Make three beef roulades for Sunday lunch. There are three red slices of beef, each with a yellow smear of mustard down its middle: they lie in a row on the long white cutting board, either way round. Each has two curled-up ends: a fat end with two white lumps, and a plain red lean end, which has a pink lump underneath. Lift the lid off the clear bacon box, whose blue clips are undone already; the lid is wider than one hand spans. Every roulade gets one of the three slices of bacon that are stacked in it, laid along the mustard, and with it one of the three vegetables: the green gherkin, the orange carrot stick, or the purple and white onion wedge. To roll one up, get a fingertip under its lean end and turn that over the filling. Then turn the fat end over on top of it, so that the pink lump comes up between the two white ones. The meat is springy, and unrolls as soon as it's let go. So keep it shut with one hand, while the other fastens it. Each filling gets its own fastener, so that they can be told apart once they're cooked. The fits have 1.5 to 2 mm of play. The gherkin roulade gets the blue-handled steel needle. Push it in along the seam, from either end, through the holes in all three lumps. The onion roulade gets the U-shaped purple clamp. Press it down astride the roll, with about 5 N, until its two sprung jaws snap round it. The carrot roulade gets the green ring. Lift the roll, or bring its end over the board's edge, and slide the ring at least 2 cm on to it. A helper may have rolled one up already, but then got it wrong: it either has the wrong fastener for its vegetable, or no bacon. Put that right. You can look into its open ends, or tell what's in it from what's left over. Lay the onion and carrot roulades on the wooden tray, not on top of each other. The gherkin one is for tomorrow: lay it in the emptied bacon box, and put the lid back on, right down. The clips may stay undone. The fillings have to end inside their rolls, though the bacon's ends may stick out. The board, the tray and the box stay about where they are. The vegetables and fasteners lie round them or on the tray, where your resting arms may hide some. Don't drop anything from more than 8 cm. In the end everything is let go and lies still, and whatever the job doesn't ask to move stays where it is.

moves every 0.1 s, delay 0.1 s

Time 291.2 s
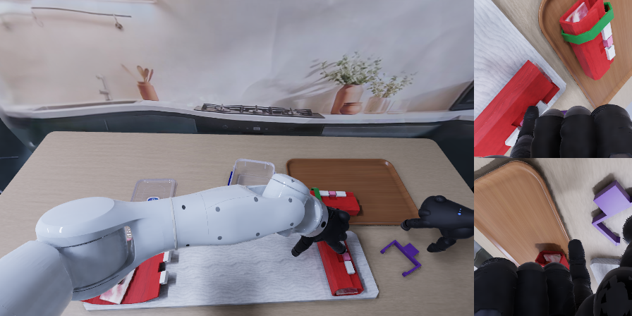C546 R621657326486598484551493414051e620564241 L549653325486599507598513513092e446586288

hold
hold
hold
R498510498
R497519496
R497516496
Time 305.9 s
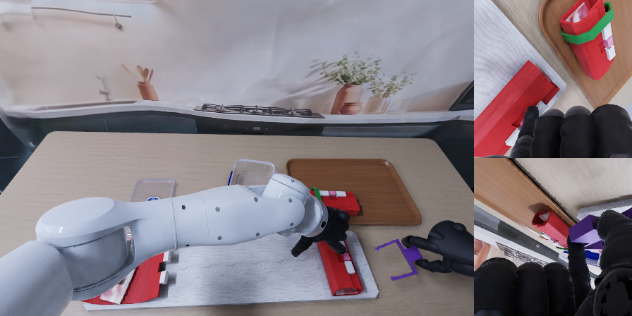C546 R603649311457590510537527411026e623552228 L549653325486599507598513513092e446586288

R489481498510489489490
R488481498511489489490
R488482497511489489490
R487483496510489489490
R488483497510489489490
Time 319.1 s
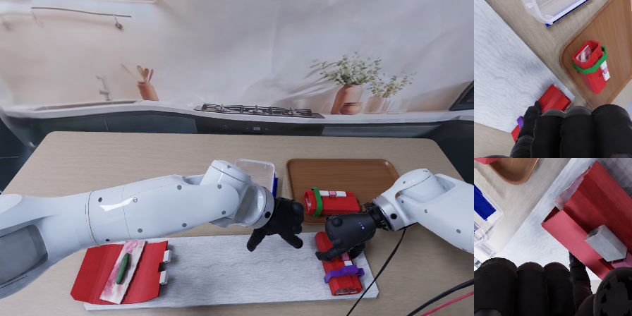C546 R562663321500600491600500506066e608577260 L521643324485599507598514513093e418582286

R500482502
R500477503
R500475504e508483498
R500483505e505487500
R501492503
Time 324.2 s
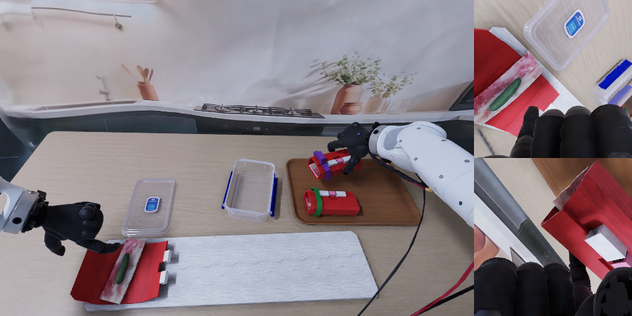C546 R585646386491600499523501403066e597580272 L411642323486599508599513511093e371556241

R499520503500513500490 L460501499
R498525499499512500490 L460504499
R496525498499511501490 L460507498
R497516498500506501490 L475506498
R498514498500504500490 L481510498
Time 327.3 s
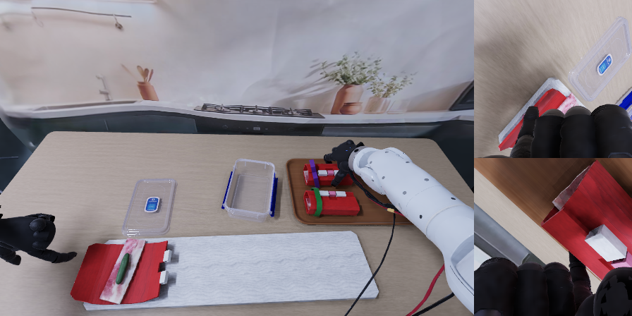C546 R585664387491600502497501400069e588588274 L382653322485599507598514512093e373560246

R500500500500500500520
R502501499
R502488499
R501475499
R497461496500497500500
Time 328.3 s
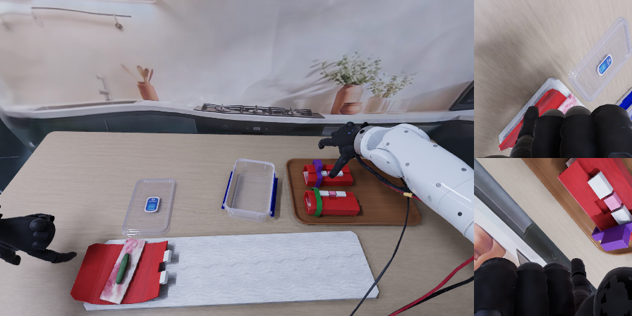C546 R578643383493600501511502401092e600582267 L381653322485599507598514512093e373560246

R472497477499487497500
R472501476499487497500
R472502477499488498500
R471503477499488498500
R471502477500488497500
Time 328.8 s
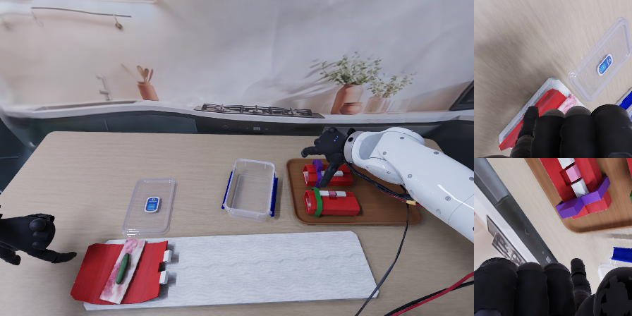C546 R563640373496600500532501405092e604581263 L381653322485599507598514512093e373560246

R470502477500488497500
R470502477499488498500
R470502478499488498500
R471501479500488497500
R470501479500488497500
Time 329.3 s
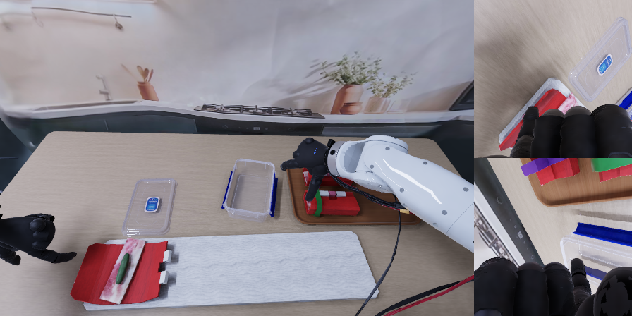C546 R547640363500600500551500414092e605581261 L381653322485599507598514512093e373560246

R469501479499488498500
R468501479499488498500
R467500480500488498500
R467500480500488498500
R467500480500488498500
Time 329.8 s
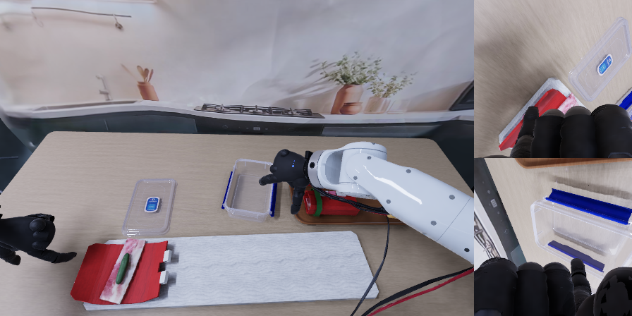C546 R532640353504600501568498426092e604582263 L381653322485599507598514512093e373560246

R467499481500488498500
R467499481500488498500e490509506
R467499481500488498500e488509507
R467500481499489498500
R468500482499489498500
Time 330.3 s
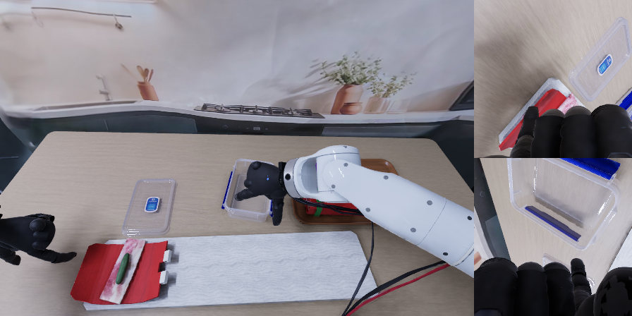C546 R516640344507600502581495442092e600584266 L381653322485599507598514512093e373560246

R467499482500489498500
R467499482500489498500
R466500481500488498500
R467500482500488498500
R467502482500489498500
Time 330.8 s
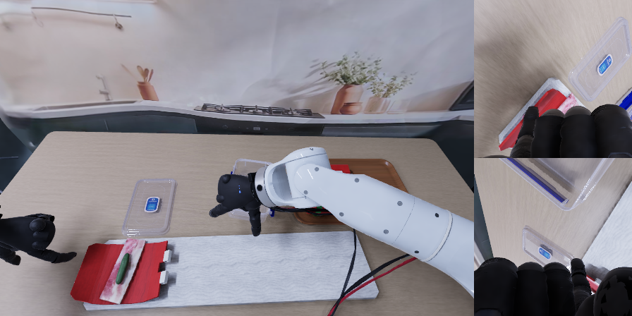C546 R497639334510599504592492461092e592587272 L381653322485599507598514512093e373560246

R467504483500489498500
R468510483500488497500
R470514485500488497500
R483511491500493498500
R487512493500495499500e491495509
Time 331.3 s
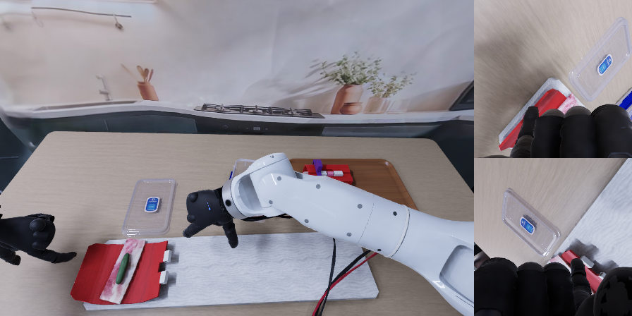C546 R484643328513599506597489477092e583588277 L381653322485599507598514512093e373560246

R487515494500494499500e490494510
R486517493500493498500
R492511496500496498500
R494509496500497499500
R494508497500497499500
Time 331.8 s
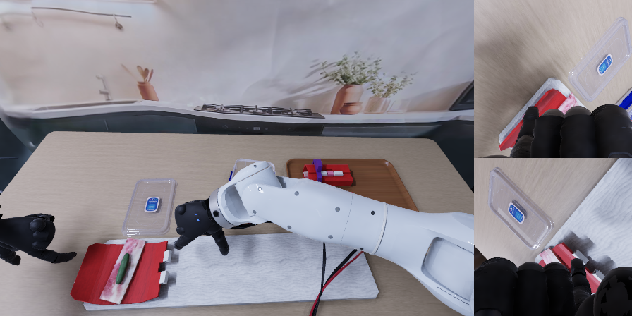C546 R478648325513599507598488486092e579587280 L381653322485599507598514512093e373560246

R494509496499497499500e493495506
R495508497e494494506
R497507499501498498500
R496506498
R495506497500498499500
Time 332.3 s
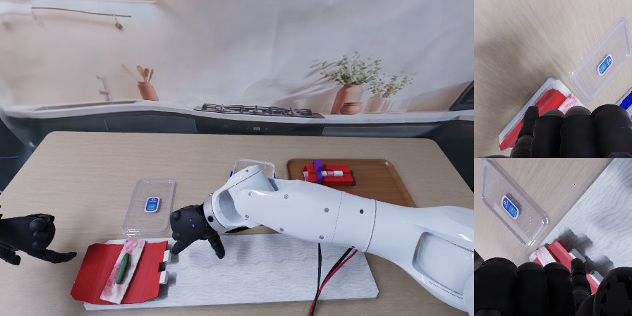C546 R475652324514599508599487490092e576586282 L381653322485599507598514512093e373560246

R496507498500498499500
R499505499
R501502499
hold
hold
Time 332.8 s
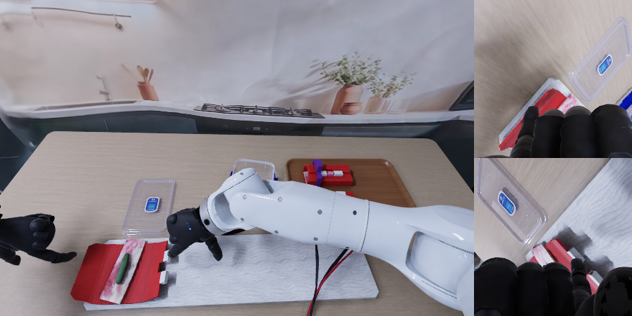C546 R473653323514599509599486492092e574587283 L381653322485599507598514512093e373560246

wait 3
R503508501499500500500 L500511500
R504514501 L499522500
R503516501 L502527499
R499515499 L504525499
R497514499 L505515500
R497513498 L505508500
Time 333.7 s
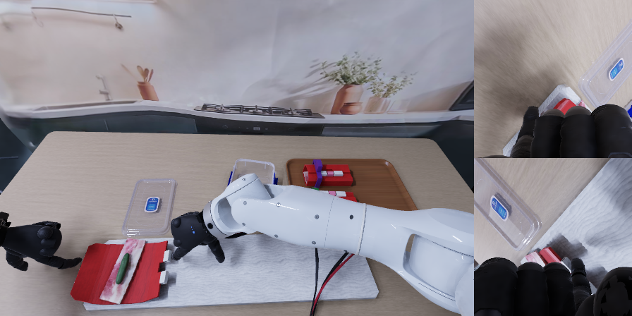C546 R474659324514599508599486492092e574588282 L381662322485599507598514513093e374564249

R499512498 L507498501
R499511498 L510493501
R498509499 L512489502
R497506499 L511488503
R497502499 L514488503
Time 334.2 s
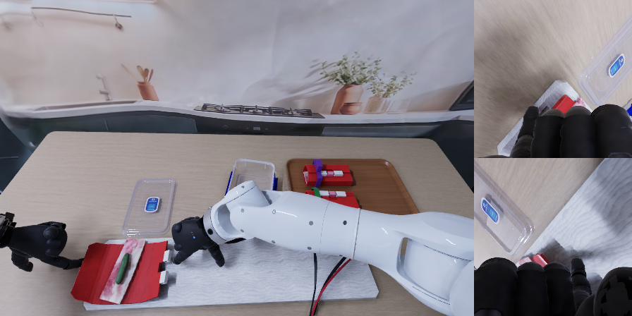C546 R474664324515599508599486492092e572589282 L385661322485599506598514513093e374563248

R497500499 L516489503
R494496499 L518490505
R493493499 L516491506
R493492500 L513493505
R494492501 L510494505
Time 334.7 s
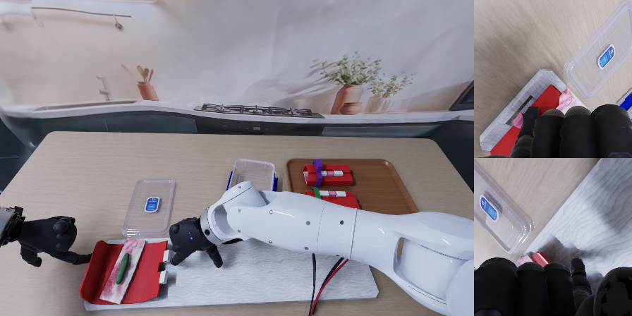C546 R473663323515599508599486492092e571589282 L392657323485599507598514512093e373561246

R494493501 L509495505
R494494500 L508495506
R494494500 L508496506
R495494500 L508496506
R495494501 L509496506
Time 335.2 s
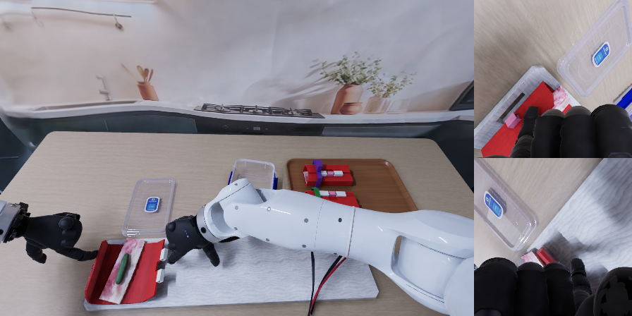C546 R471661323515599508599486492092e570589283 L395655324485599506598514513093e373560246

R496495501 L508497505
R497497501 L506498503
R498498501 L504498502
R498498501 L503498502
R498498501 L502499502
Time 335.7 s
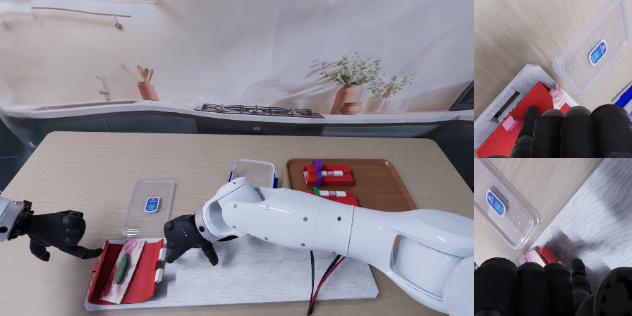C546 R470660323515599508599486492092e570589283 L397654325485599507598514512093e373560247

R498498501 L502499502
L502499502
L502499502
L502499502
L502499502
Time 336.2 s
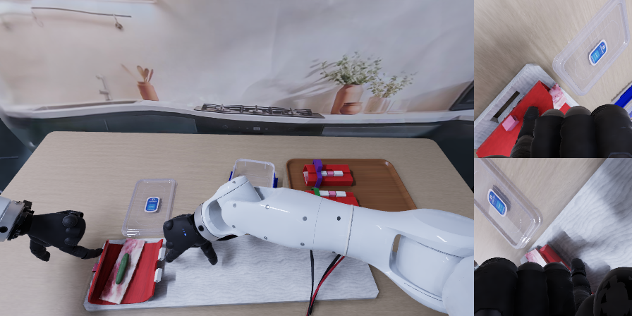C546 R470660323514599508599486492092e570589283 L397654325485599507598514512093e373560247

L502499502
hold
hold
hold
hold
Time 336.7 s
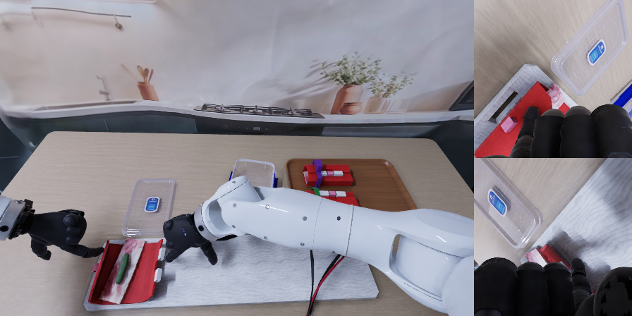C546 R470660323514599508599486492092e569589283 L397654326485599507598514512093e373560247

R495495499 L509497504
R489491499 L517494509
R484488500 L522496510
R482489500 L520499509
R481491500 L518503506
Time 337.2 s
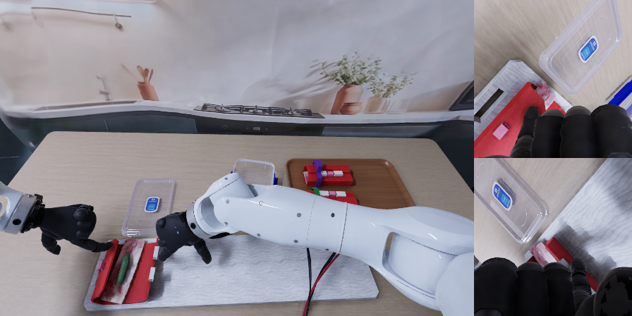C546 R465657323514599507599486492092e566589284 L404653329485599507598514513093e373561249

R480491500 L516506505
R479491500 L509505502
R478491500 L503504499
R477494499e480493506 L499503498
R478497499e479493506 L499503498
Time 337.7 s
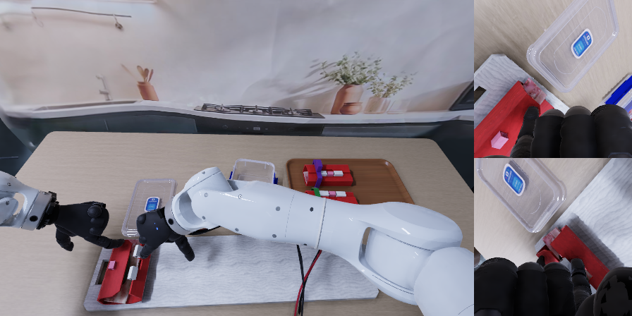C546 R455652323514599507599487492092e558588286 L409654331486599508598513512093e374562251

R481500501 L498502498
R482501500 L498502498
R482503499 L496502498
R482505499 L494501498
R485507499 L490498498
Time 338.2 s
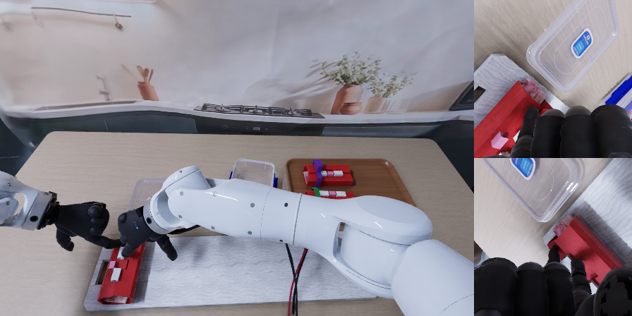C546 R445652323514599508599487492092e549586287 L409654331486599508598513512093e374562251

R487507498 L488495498
R492506498 L484488499
R495505498 L483485499
R498505499 L485486501
R500505499 L489488499
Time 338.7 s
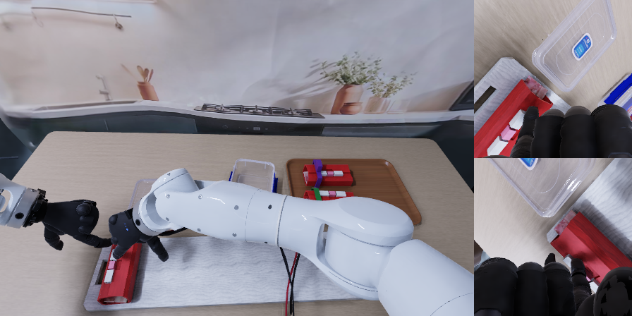C546 R440653323514599508599487492092e543586287 L404650330486599507598513512093e374560249

R502505498 L491490498
R502505498 L492491497
R502505498 L494492498
R502505498 L494492498
R502505498 L494492498
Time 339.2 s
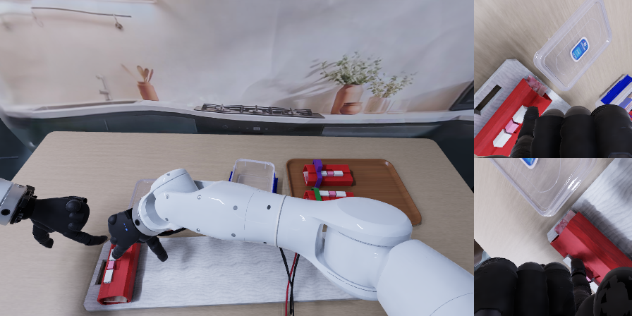C546 R440653323513599508599487492092e543586287 L401646329485599507598514512093e373558247

R502505498 L494493498
R502505499 L495494498
R502505499 L497496499
R502505498 L498498499
R503505498
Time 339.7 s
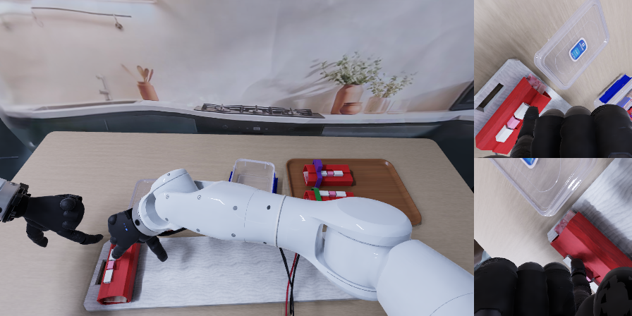C546 R440654323513599508599487492092e543586287 L400643329485599507598514512093e372557246

R503505498 L498500499
R502505498 L498500499
R502505498 L498500499
R503505498 L498500499
R503505498 L498500499
R503505498 L498499499
R503505498
R503505498
R503505498
R503505498
R503505498 L505500488498497499460
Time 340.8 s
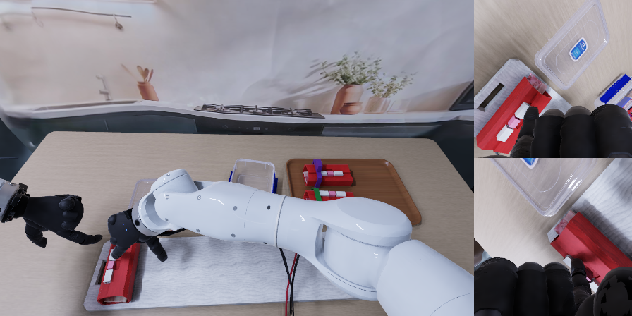C546 R440654323513599508599488492092e543586287 L399643329485599507598514512093e372557244

R503505498 L510500475496493498460
R503505498 L513501466496491497472
R503505498 L514502463496491497492
R503505498 L515503462495491497500
R503505498 L515503463495491497500
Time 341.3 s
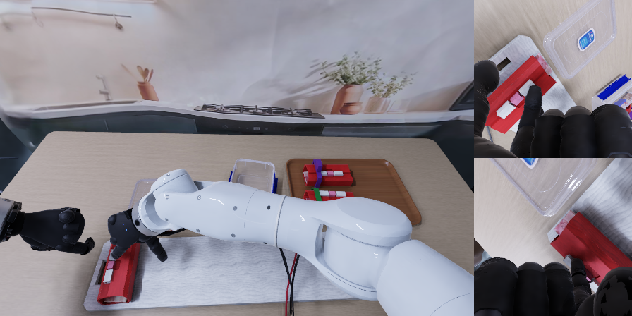C546 R440654323513599508599488492092e543586287 L405643317489599501596511525043e370553235

R503505498 L517502464496491497500
R503505498 L518502465496491496500
R503505498 L521502466496491496500
R503505498 L522502467495491497500
R503505498 L525502469495491497500
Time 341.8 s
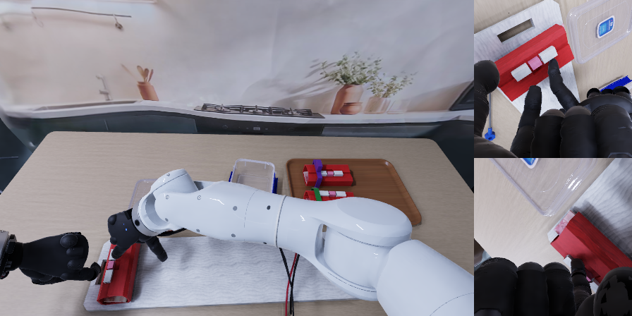C546 R440654323513599508599488492092e543586287 L415643299496600492591507541043e369547222

R503505498 L525501471496491496500
R503505498 L526502471496491496500
R503505498 L526504471496491497500
R503505498 L528506472495491496500
R503505498 L529507473495490496500
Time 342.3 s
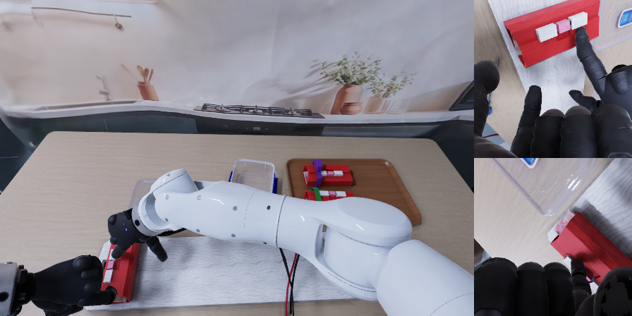C546 R440654323513599508599488492092e543586287 L426644287503599486584505554043e370543216

R503505498 L529510476495490496500
R503505498 L530512476495491496500
R503505498 L531515478495491496500
R503505498 L532517479495491496500
R503505498 L532519480495492496500
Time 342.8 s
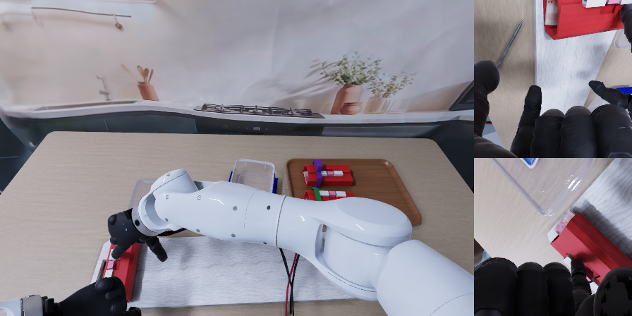C546 R440654323513599508599488492092e543586287 L441650277512597481572505570043e370545219

R503505498 L532520481495492495500
R503505498 L520513487496495497500
R503505498 L517512487497496498500
R503505498 L518512490497495498500
R503505498 L520513487496496497500
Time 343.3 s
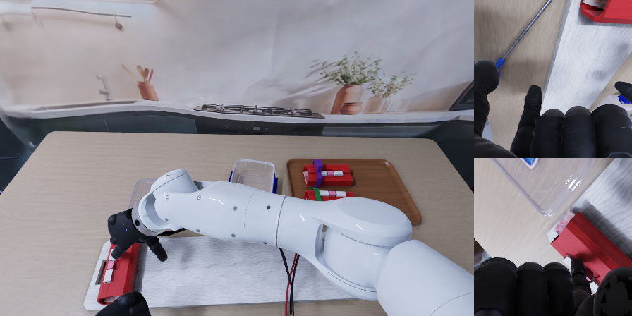C546 R440654323513599508599488492092e543586287 L450656272519596479564505576043e369552227

R503505498 L512508492498497498500
R503505498 L508508493498497499500
R503505498 L508508493498497499500
R503505498 L509508493498498499500
R503505498 L507507494498498500500
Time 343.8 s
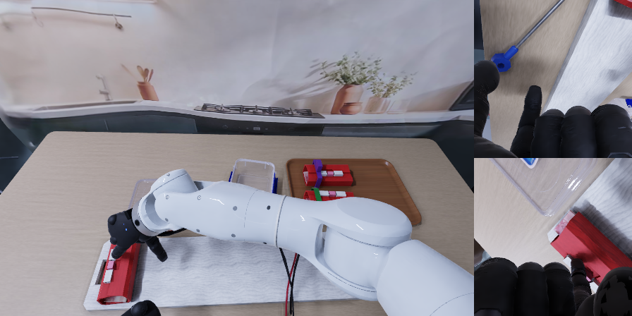C546 R440654323513599508599488492092e543586287 L456660269523595477560505580043e370557232

R503505498 L507506495498498500500
R503505498 L507506495498498499500
R503505498 L506506495
R503505498 L505506495499498499500
R503505498 L503504496
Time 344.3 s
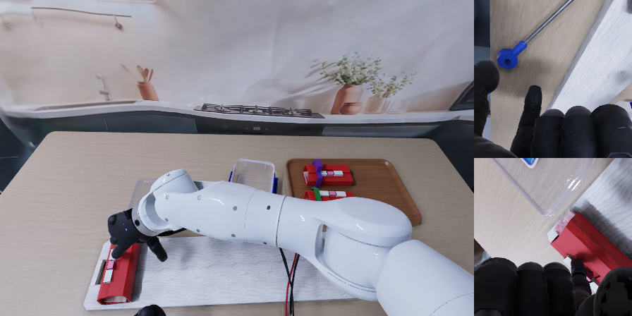C546 R440654323513599508599488492092e543586287 L460662268525594477557505582043e371561235

R503505498 L501503497
R503505498 L500502498
R503505498 L500501499
R503505498
R503505498
R503505498 L500501499
R503505498 L500501499
R503505498 L500501499
R503505498
R503505498
R503505498
R503505498
R503505498 L503508498
R503505498 L506514496
R503505498 L505511495
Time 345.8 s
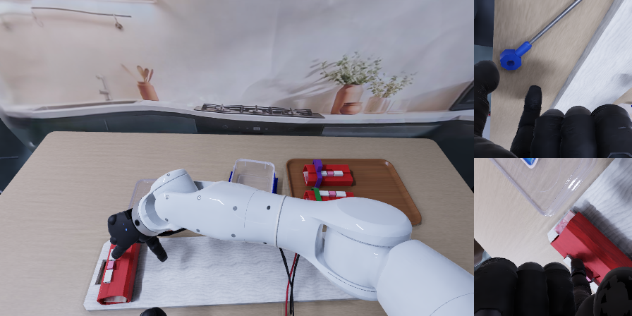C546 R440654323513599508599488492092e543586287 L461665266525594476556506582043e371563237

R503505498 L504510496
R503505498 L503511498
R503505498 L504510497
R503505498 L504507498
R503505498 L502507499
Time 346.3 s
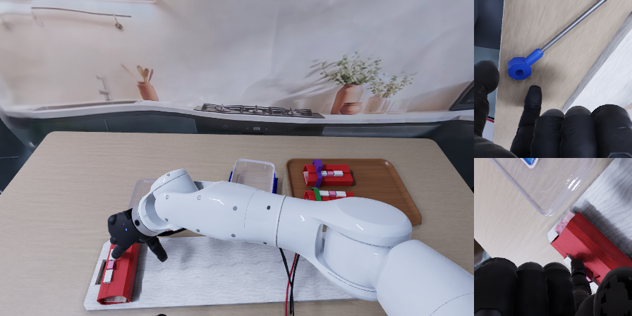C546 R440654323513599508599488492092e543586287 L462670265525594476556506582043e373568240

R503505498 L501507500
R503505498 L500507500
R503505498 L501507500
R503505498 L501505500
R503505498 L501502500
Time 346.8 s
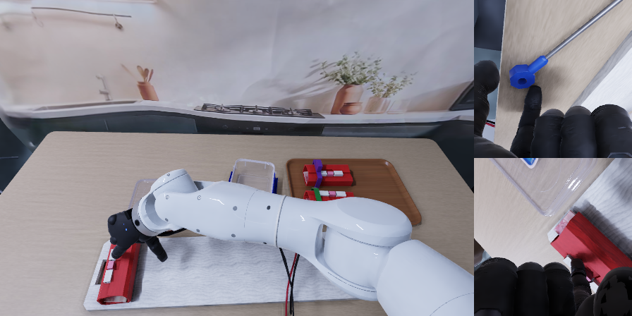C546 R440654323513599508599488492092e543586287 L463673265525594476557506582043e374570242

R503505498
R503505498
R503505498
R503505498
R503505498
R503505498
R503505498
R503505498
R503505498
R503505498
R503505498
R503505498
R503505498 L500501499500500501492
R503505498 L500502499500500501492
R503505498 L499502499499500500484
R503505498 L499502499499500500484
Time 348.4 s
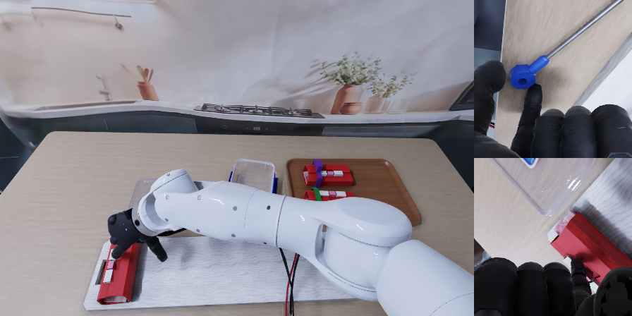C546 R440654323513599508599488492092e543586287 L463674265525594476556506582027e374571242

R503505498 L499501500500500500485
R503505498 L500500501501500500492
R503505498 L500500501500500500493
R503505498 L500500501500500500493
R503505498 L500488500
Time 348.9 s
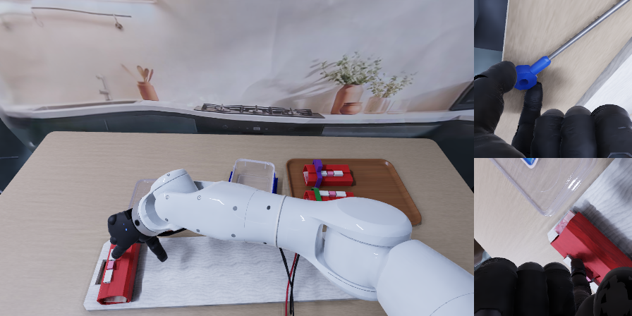C546 R440654323513599508599488492092e543586287 L463674265525594476556506582022e374571242

R503505498 L500476500
R503505498 L500481502
R503505498 L499492503
R503505498 L499498502
R503505498 L500498501
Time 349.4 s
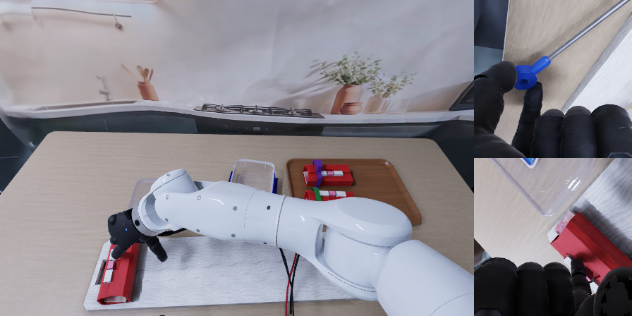C546 R440654323513599508599488492092e543586287 L463668264525594475556507582022e372566239

R503505498 L501498501
R503505498
R503505498
R503505498
R503505498
R503505498
R503505498
R503505498
R503505498
R503505498
R503505498 L490493497500508500490
R503505498 L481486493500515500490
R503505498 L472482495501516501490
R503505498 L472481495501516501490
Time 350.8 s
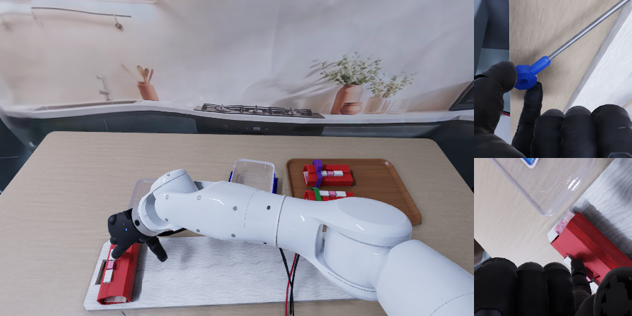C546 R440654323513599508599488492092e543586287 L459664262522593472568506573022e371560234

R503505498 L471481496502517501490
R503505498 L471481496502517501490
R503505498 L470485496501516501490
R503505498 L470489496501516501490
R503505498 L468496494501517502490
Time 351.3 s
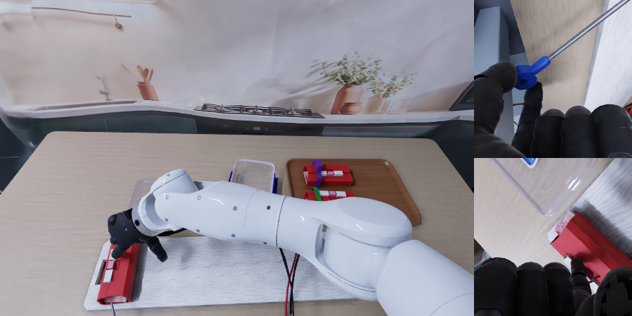C546 R440654323513599508599488492092e543586287 L446655257511594467588506547022e369547221

R503505498 L467500493501517501490
R503505498 L467503493501517501490
R503505498 L469506494501516501490
R503505498 L480505497500510501490
R503505498 L485506502499507501490
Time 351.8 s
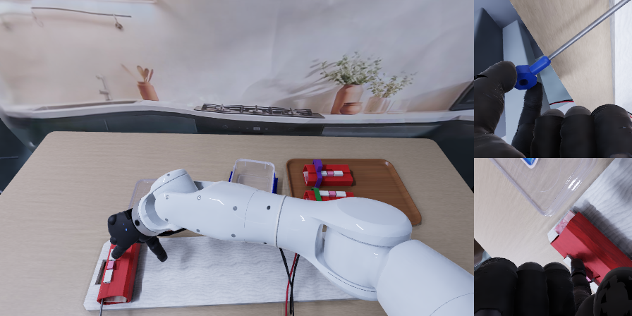C546 R440654323513599508599488492092e543586287 L430656254499595468598507517022e370544219

R503505498 L487507504500508500490
R503505498 L486508506500508500490
R503505498 L491505504500505500490
R503505498 L496504507
R503505498 L499503507
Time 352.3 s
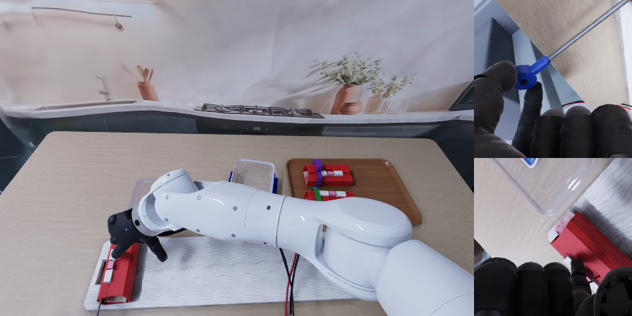C546 R440654323513599508599488492092e543586287 L425659255495594468599507507022e369547222

R503505498 L500502508
R503505498 L500502508
R503505498 L500502508
R503505498 L500502508
R503505498 L501501505
